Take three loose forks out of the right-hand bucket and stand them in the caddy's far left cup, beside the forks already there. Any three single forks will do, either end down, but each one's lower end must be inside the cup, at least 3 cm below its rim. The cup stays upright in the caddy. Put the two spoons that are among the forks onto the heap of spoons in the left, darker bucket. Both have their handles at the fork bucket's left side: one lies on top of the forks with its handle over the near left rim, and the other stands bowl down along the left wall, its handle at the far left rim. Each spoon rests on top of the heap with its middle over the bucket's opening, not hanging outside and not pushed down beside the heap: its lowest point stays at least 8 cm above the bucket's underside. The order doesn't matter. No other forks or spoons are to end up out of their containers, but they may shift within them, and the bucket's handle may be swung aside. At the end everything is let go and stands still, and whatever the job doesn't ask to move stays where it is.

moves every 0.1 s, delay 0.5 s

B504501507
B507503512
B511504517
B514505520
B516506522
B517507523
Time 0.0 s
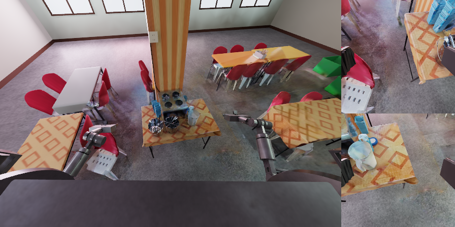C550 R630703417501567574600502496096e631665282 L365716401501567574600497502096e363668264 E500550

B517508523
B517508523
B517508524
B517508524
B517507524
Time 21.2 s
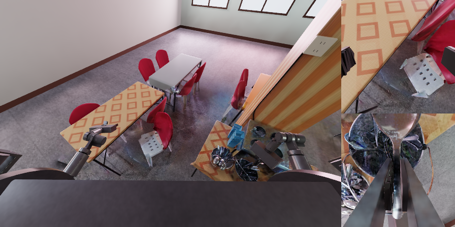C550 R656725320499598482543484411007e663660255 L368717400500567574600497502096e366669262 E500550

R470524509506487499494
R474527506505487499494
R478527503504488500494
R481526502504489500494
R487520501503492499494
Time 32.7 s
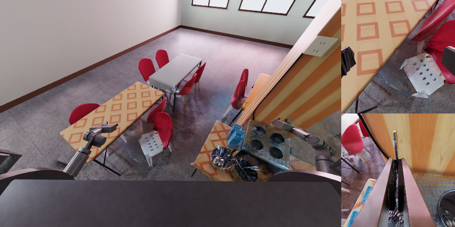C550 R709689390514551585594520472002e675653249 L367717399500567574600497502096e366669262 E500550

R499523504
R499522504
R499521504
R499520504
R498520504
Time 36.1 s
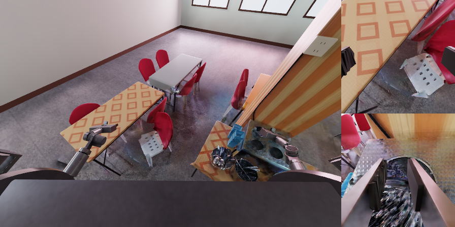C550 R707719390514551585594521472022e666658253 L368717399500567574600497502096e366669262 E500550

R476506476499470487500
R478509481500470487500
R478510482499470487500
R479511484499470487514
R480512484499469487514
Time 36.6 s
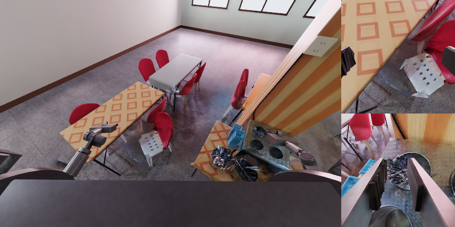C550 R697708373496552586600509499022e675651235 L368717400501567574600497502096e366669262 E500550

R480511485499469487500
R480511485498470487500
R479511484498470487500
R480511485499470487500
R480511485498469486500
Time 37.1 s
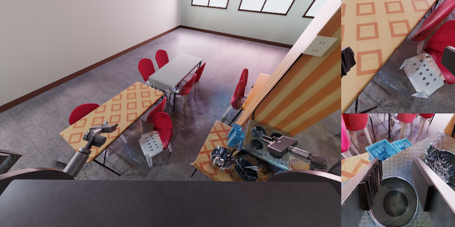C550 R684714363461558571581485556036e682646238 L368717399500567574600497502096e366669262 E500550

R481510485498469486500
R481509485498470486500
R481508486498470486500
R481508485498470486500
R481508485497470486500
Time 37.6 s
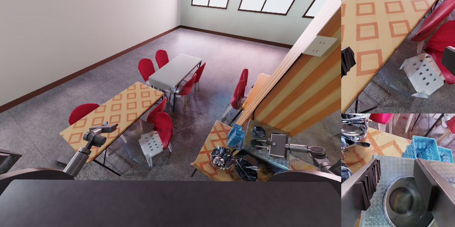C550 R672720354445573539530473592036e690642250 L368717399500567574600497502096e366669262 E500550

R481508486497470486500
R481508487498470486500
R481510486498470486500
R481512486498470486500
R480517485498470486500
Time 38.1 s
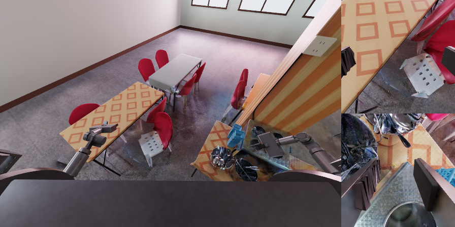C550 R661726344454589504467479592036e693640263 L368717400500567574600497502096e366669262 E500550

R480522484497470486500
R486531487498481491500
R491539491500492496500
R496530492499497499500
R499519495
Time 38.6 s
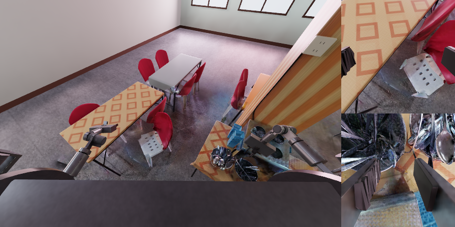C550 R651732336486597480418500557036e687645274 L367717399500567574600497502096e366669262 E500550

R500509498
R500503499
hold
hold
hold
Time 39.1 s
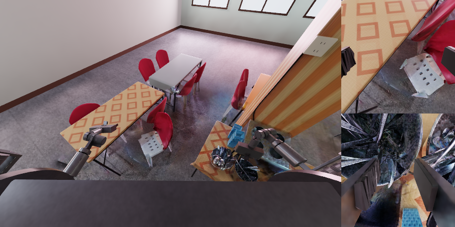C550 R647748331498597477409508541036e680651277 L367717399500567574600497502096e366669262 E500550

R500504498500500500495
R500509497501500500495
R501512496500500500490
R501513496500499500490
R500513497500499500490
R501514495500500500490
R500514496500500501491
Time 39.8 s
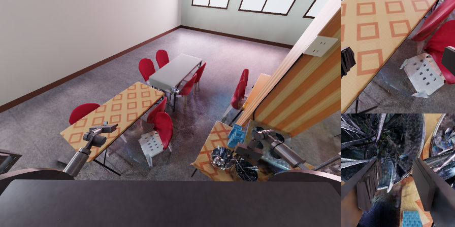C550 R647750330498597478409508541033e679651277 L367717399500567574600497502096e366669262 E500550

R500515495500500500495
R500514498
R500513499
R501508502
R502505505
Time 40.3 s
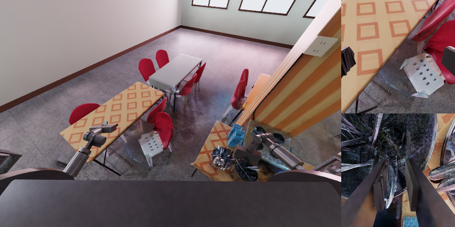C550 R648758328498597477409507540014e677653276 L367717399500567574600497502096e366669262 E500550

R502504505500500500495e501498508
R502503504500500500495e503497508
R503501502500500500495
R501500501500500500495
hold
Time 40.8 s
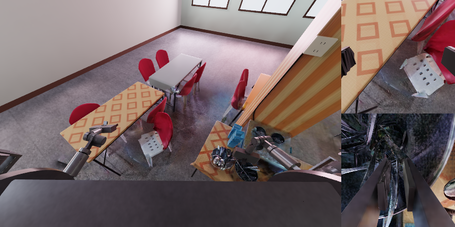C550 R648763329498597478409508541013e675654276 L367717399500567574600497502096e366669262 E500550

hold
hold
hold
R500495500500500500505
R500490500
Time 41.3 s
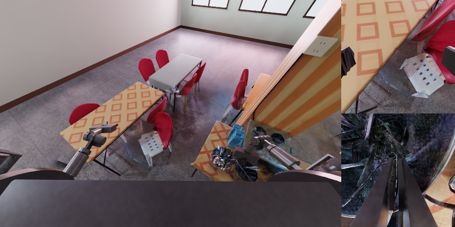C550 R649764330498597478409508540003e675653278 L367717399500567574600497502096e366669262 E500550

R500486501
R501483502
R502480504
R503479506
R506478511501500503500
R508476515502500504500
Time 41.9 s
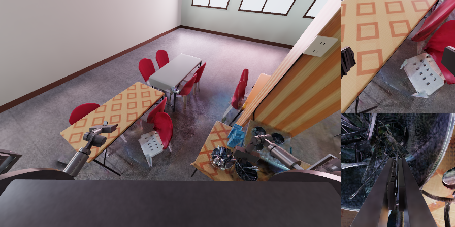C550 R649760330498597478409508540003e677652278 L367717399500567574600497502096e366669262 E500550

R508472514502500504500
R506469513502500504500
R504463509
R502457504
R501455502
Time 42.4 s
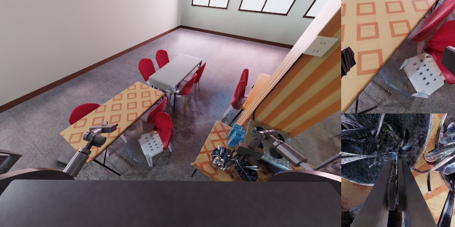C550 R651748334495598479409504540003e683648279 L367717399500567574600497502096e366669262 E500550

R500455502
R499457501502500501500e516484501
R498461501502500502500e515484500
R500472500
R499484501
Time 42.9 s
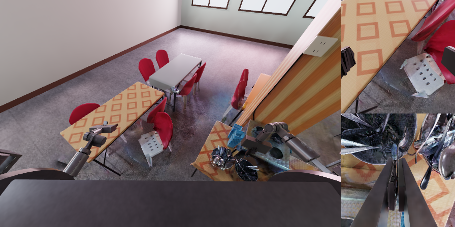C550 R652726338491598480409500540003e690641279 L367717399500567574600497502096e366669262 E500550

R499493501
hold
hold
hold
R500501500500503496500
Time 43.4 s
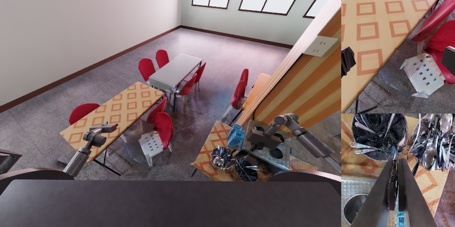C550 R651709338490598482408498540003e695636280 L367717399500567574600497502096e366669262 E500550

R500503501500505491500
R498505503498509482500
R497506504497513474500
R494507506498514472500
R493507506498514473500
R491507504503515474500
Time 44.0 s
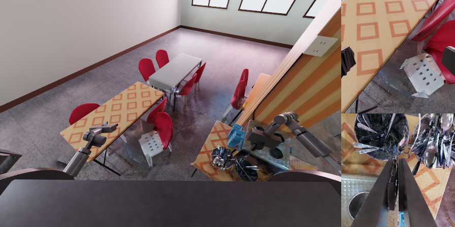C550 R651709338496598482410505544003e691638284 L367717399500567574600497502096e366669262 E500550

R489507501508515473500
R486506496517513479500
R484506493524511484500
R486506488528508490500
R484504487531504493500
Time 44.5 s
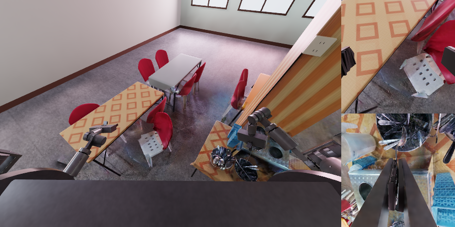C550 R651712340540588474442547566003e673648296 L367717399500567574600497503096e366669262 E500550

R486503485531502497500
R485503485532500499500
R484504483532499502500
R481506483531499505500
R481507483530498509500
